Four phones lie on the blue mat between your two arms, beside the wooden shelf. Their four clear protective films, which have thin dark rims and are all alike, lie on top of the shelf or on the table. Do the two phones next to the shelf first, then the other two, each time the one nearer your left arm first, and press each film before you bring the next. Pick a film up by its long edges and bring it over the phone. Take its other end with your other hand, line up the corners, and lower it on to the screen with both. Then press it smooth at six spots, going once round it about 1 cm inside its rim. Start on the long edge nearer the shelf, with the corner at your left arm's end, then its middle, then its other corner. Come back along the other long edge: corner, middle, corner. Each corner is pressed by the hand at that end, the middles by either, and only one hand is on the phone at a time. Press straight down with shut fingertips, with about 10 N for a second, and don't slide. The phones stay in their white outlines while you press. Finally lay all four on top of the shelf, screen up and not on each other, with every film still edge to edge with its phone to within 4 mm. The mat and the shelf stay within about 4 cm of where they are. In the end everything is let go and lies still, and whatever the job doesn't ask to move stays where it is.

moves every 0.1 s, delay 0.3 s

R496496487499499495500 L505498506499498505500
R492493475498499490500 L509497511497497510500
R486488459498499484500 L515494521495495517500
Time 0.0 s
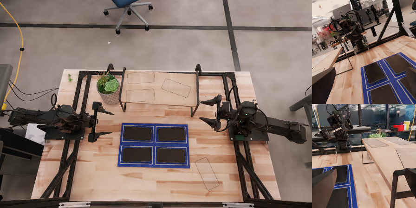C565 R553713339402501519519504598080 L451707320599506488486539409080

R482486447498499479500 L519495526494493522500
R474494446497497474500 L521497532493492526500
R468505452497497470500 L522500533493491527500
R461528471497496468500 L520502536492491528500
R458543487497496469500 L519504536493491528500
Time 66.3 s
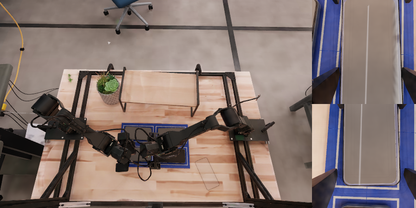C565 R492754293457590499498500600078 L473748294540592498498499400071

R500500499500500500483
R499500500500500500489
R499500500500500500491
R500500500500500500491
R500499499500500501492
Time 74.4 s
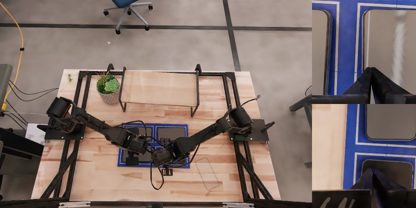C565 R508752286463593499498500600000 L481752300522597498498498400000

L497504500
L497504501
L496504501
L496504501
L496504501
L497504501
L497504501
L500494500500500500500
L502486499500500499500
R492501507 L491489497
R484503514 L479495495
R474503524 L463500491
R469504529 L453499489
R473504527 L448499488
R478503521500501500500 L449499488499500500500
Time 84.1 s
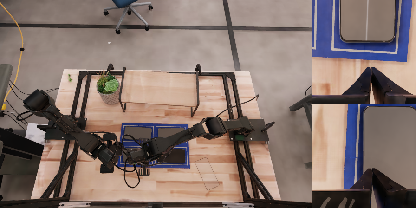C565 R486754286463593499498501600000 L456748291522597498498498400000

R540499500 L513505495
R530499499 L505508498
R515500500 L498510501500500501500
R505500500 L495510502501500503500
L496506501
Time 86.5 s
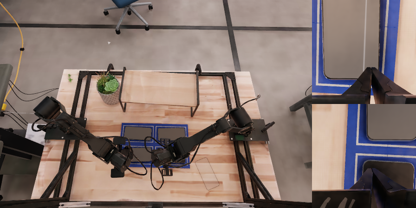C565 R508752286463593499498501600000 L465749287522597497498498400000

R508491500501492499540 L518487503500501498540
R518492497500483500540 L541485507500502495540
R526496496500475501540 L556487511501502494540
R531499496500470500538 L565493512501503493539
R533499495500469500524 L566497511500503493525
R534499495500469501509 L552502509500503495510
R533499495501468501500 L539502506500502495500
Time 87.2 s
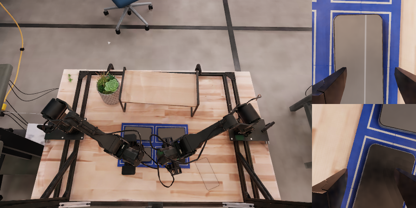C565 R518750285465593487467500594070 L486744291530595497495499400070

R533500496501468501500 L519503503
R533501496500468500500 L507501501
R533502496500468500500
R534503496500469500500
R534505496500469501500
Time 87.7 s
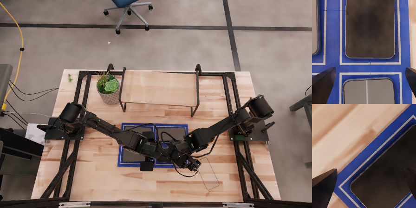C565 R535749284477592470423501563078 L502745293536593496492498400079

R534506496500469501500
R533507496500468501500
R533507496500468500500
R533508497501469500500
R532508497501470500500
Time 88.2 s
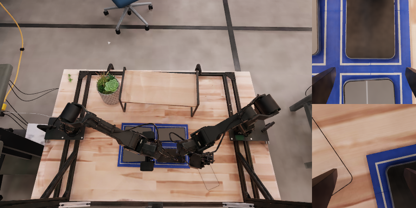C565 R551751284495592461401501514078 L503745293536593496492498400079

R525506498500476500500
R519504498500482500500
R510502499500491500500
R503501499500497500500
hold
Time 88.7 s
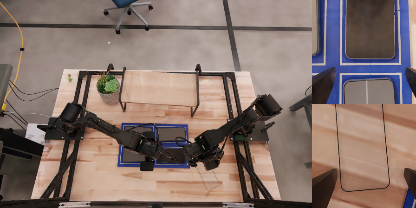C565 R564754283513592462405501469078 L503745293536593496492498400079

hold
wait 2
R500506500
R499512499
R500514500
R500512500
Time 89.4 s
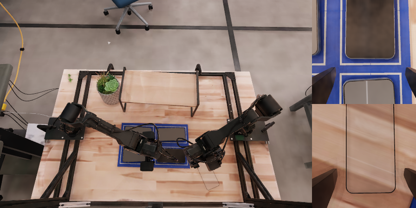C565 R565755283514592463406501466078 L503745293535593496492498400079

R500509501
R501506500
R501504501
R501504500
R501502500500500500483
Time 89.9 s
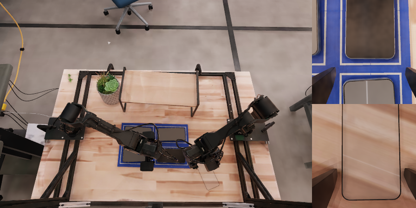C565 R565760283514592463406501466078 L503745293535593496492498400079

R502502501500500500483
R501501502501500500488
R499500502501500501492
R500500501501500500492
R501501502501500500492
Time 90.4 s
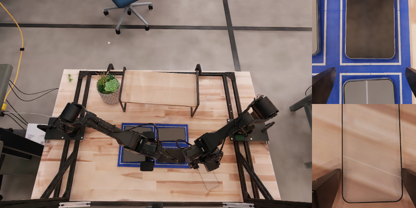C565 R565760282514591461406500466070 L502745293535593496492498400079

hold
hold
hold
hold
R498490501
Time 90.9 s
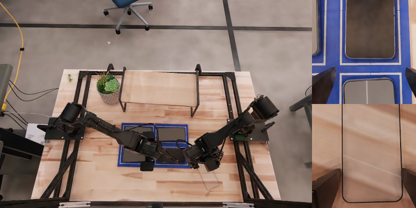C565 R565760282514592462406500466070 L502745293535593496492498400079

R496480502500502500490
R491481502499513501490
R490488503499523500490
R485492504499529500490
R483493505499530500490
R482493506499531500490
R481493506499532500490
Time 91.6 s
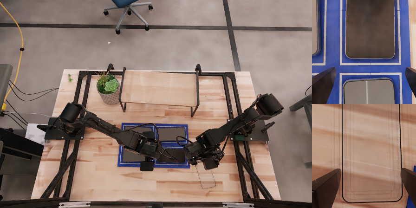C565 R561754284504592461400501491070 L502745293535593496492498400079

R481494507499532500490
R482495507498531501490
R482496506499531501490
R482496506499531500490
R482496506499531500490
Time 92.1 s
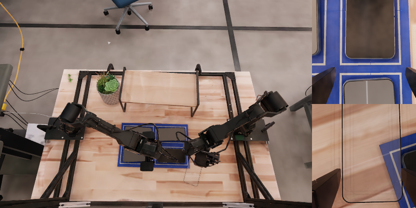C565 R553751286483592464410500544070 L502745293535593496492498400079

R481496507498532501490
R481498507498532500490
R481498507499532500490
R481499507499531500490
R482499507499531500490
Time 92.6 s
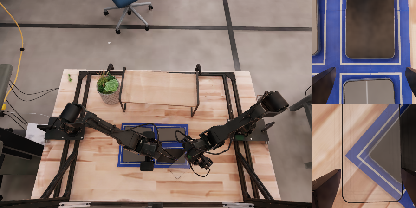C565 R544750288466592478447501585070 L502745293535593496492498400079

R483499506499530501490
R485500505499528501490
R489507504499519500490
R493512502499510500490
R496509500499503500490
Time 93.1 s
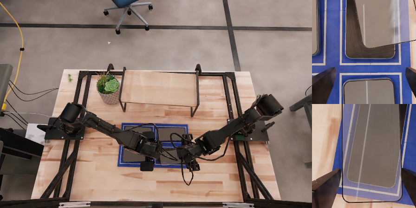C565 R535751290459591499496500600070 L502745293535593496492498400079

R498503500
hold
hold
hold
L510501500
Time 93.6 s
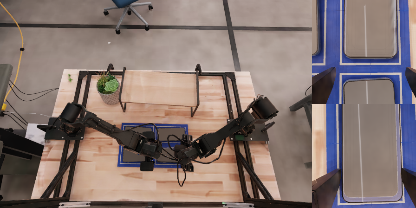C565 R533754291460592502506500600070 L502745293535593496492498400079

L520502500
L522503500
L519504499
L512505499
L507505500
L503504500
L501503500
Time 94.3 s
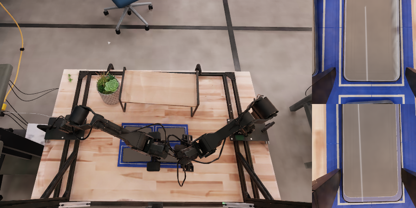C565 R533754291460592502506501600070 L511747293535593496492499400079

L501501499500501499483
L501501500500500500483
L500500500500500500488
L500500500500500500492
L500500500500500500492
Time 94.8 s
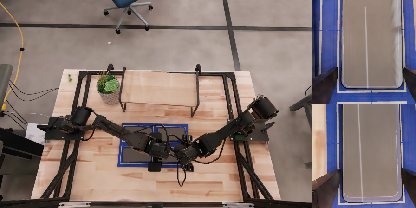C565 R533754291460592502506501600070 L512749293535593496491499400071

L500499500500500500492
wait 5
R500502500501500501490 L500502500500500501490
R499504500500500503490 L499504500500500503490
R499507500 L500505500
R499506500 L500506500
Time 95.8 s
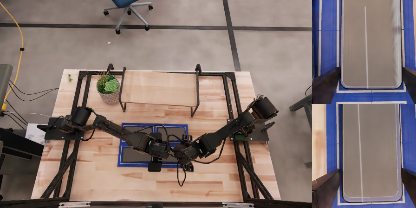C565 R533754291460591502506501600070 L511749293535594496491499400071

R500505501 L500505499
R500504500 L500504499
R500503500 L499503500
R500502501 L500502500
hold
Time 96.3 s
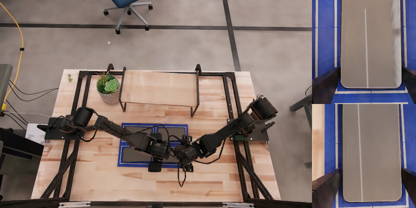C565 R533757291458591502506501600070 L511751293533594496492498400071

L500502500
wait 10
R501500500500500499514 L500500500500500499514
R500500500500500499510 L500500500500500499510
R500500499500500500508 L499500500500500500508
hold
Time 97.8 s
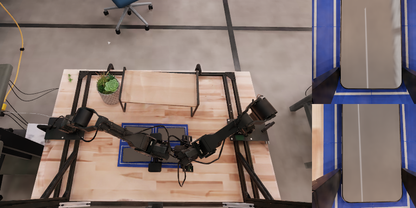C565 R533757291458591502505501600071 L511752293533594496492498400072

hold
hold
hold
R500494500 L500494500
R500487500 L499488500
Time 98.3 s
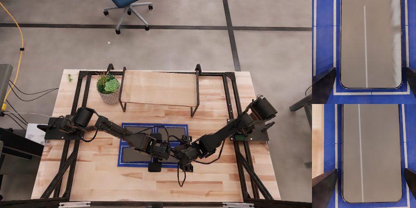C565 R533757291458591502505501600078 L511752293533594495492498400079

R508489498500500498460 L500490503500500501460
R516495496500500497460 L499497505500500502460
R528498494500500495460 L499500508500500504460
R536499493499499493460 L498501509501500505460
R540498493499499492464 L498501510501500506464
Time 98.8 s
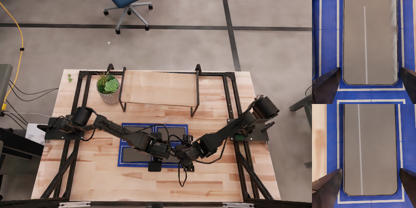C565 R536754290460592502505500600048 L511748294532594496492498400049

R540498492499500493479 L498502510500500506479
R532498493500500494500 L498502508500500505500
R524499495500500495500 L499501507500500504500
R512499498 L500500503
R504499499
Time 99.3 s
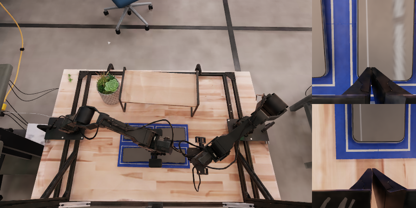C565 R555752287471596501505500600000 L510749298524597496492498400000

hold
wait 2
L500505499
L500509499
L497513500500500502500
L494514502500500503500
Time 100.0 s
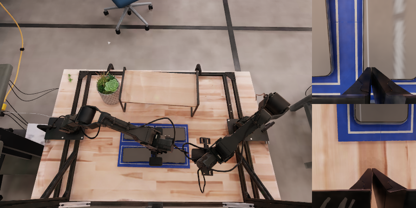C565 R558752286473596501505500600000 L511749299522598497492498400000

L495508502
L496506500
L497506500
L497505500
L497505501
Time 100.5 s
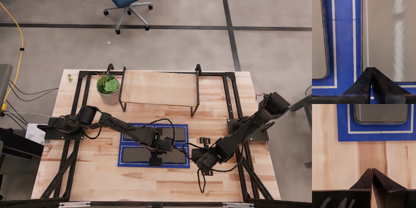C565 R558752286473596501505500600000 L510752299522597496492498400000

L497505501
L498505501
L497505500
L497506500
L497506500
L497505501
L497505501
L499496501500500501500
L502485499500500499500
L520486499
L536491499
L541497499
L536502499
L521506500
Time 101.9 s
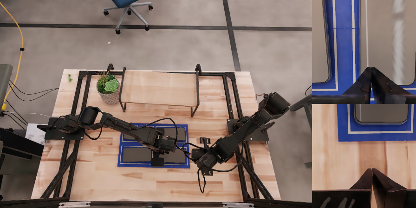C565 R558752286473596501505500600000 L517748298522597496492498400000

L507508500
L498512500500500501500
L494515501501500503500
L496509501
L497507500
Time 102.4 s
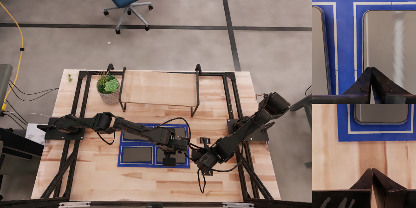C565 R558752286473596501505500600000 L526751299521598496492498400000

L497506499
L498506500
L497507500
L497506500
L497507500
L497506500
L497506500
L497506500
L497506500
L497506500
L499496500500501500500
L502484499499500498500
R490501506 L489488498
R480502511 L477493495
R466503519 L458501494
R459504523 L446501492
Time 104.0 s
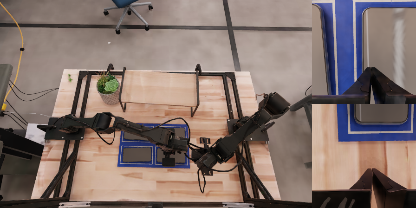C565 R557752287474596501505500600000 L524749298522598496492498400000

R463504521501500501500 L440500492
R472503516 L440499491
R486501507 L452500494
R495500503 L464500495500500501500
L481500498
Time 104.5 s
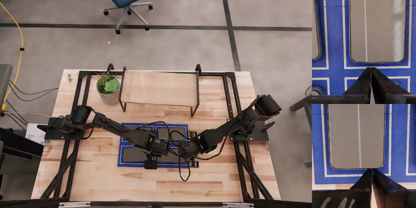C565 R541754296473596502505500600000 L499748295522597496491498400000

L494499500
hold
hold
hold
hold
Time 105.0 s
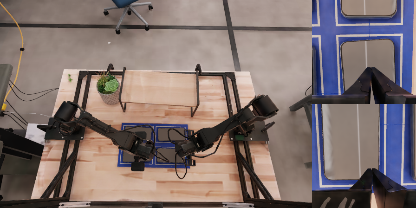C565 R539754297473596501505500600000 L490747293521598496491498400000

R500504500
R500509500
R503510501500500499500
R505510502500500497500
R504505502
R503503501
R502503501
R502503501
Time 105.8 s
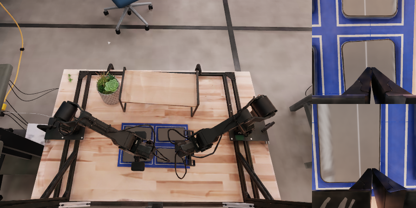C565 R539757297473596501505501600000 L490747293521598496491498400000

R502503501
R502503501
R503503501
R502503501
R502503501
R503503501
R503503501
R503504501
R499494500500500501500
R498486500
R497488486
R497493471
R499500467
R499503471500500501500
R499507484
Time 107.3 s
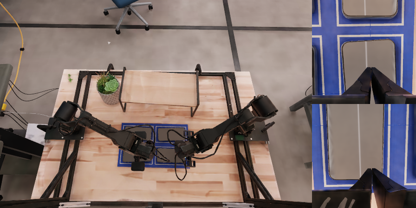C565 R539753292474596501505500600000 L490747293522598496491498400000

R499508494
R502510502500501499500
R505509502501500498500
R504506502
R503504502
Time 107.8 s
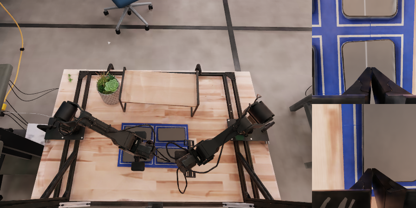C565 R539756285473596501505500600000 L490747293522598496491498400000

R502503501
R503504501
R503504501
R503503502
R503503502
R503504501
R503504501
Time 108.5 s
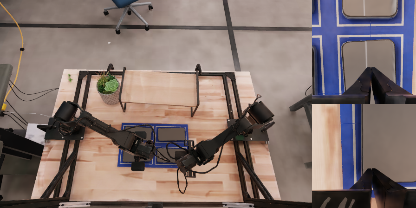C565 R539757285473596502505500600000 L490747293522598496491498400000

R502503502
R503503502
R503504501
R500495500500500500500
R498486500499500501500
R480487500
R464492501
R458498501
R462502501
R479503501
R494501501
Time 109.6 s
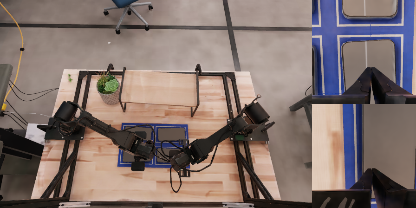C565 R528753285473596501505501600000 L490747293522598496491498400000

hold
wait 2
R500504500
R500508500
R502510501501500499500
R505511501501500497500
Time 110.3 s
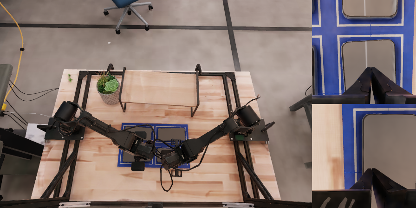C565 R523754285473596501505501600000 L490747293522598496491498400000

R504506501
R503505501
R502504501
R503504501
R503504501
R502504501
R503504501
R503504501
R503504501
R502504501
R502503501
R502504501
R500495500500500501500
R497486499500500502500
R510489500 L510501496
R522493500 L521501492
R542499501 L535502487
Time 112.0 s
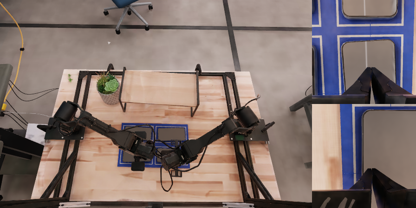C565 R523755285474597501504500600000 L490747293522598496491498400000

R552499501 L543502484
R557499502 L539502487
R557499503 L531502490
R546499502 L516505494
R535499501 L506508498
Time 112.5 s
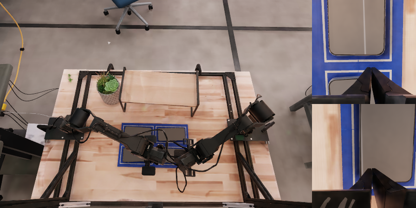C565 R543753286473596501504500600000 L506749287522598496492498400000

R517499500 L498512501
R505500500 L495514502501500502500
L496508501
L497506500
L498505501
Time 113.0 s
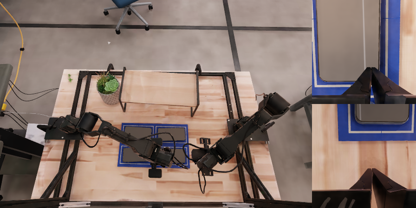C565 R558752286473596502505500600000 L510751286522597496492497400000

L497505501
L497505501
L497506501
L498506501
L498506501
L497505501
L497505500
L497506501
L498505501
L500495500500500501500
L503484500500500499500
L502488499
L501495499
hold
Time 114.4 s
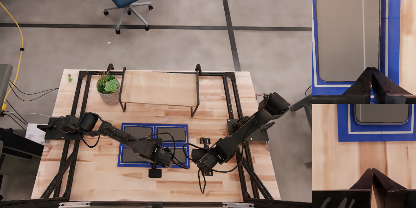C565 R558752286472596502505500600000 L509751286520598497492498400000

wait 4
R494494507499500499540 L495496507500500500540
R489490512500500499540 L491490513500500500540
R476489525500499500540 L479489527500501500540
R466491536500498500540 L469492537500501500540
R457496546501497500538 L462497548500501500538
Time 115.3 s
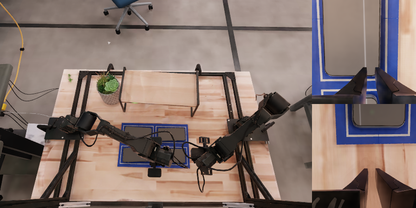C565 R555750289473596501505500600028 L508747289521598496492498400028

R453498548501497500525 L459499551500501500525
R456504547501497500509 L460504549501501500510
R458507544 L463507546
R468508533 L472507536
R475506525500499500500 L479505526500501500500
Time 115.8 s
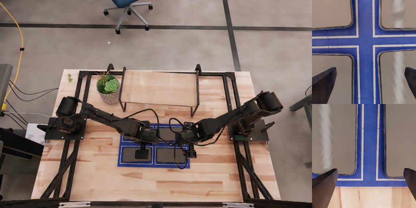C565 R535748310473596501501500600078 L490745311521598496491498400079

R488504511 L489502513
R496502503 L496500504
hold
hold
hold
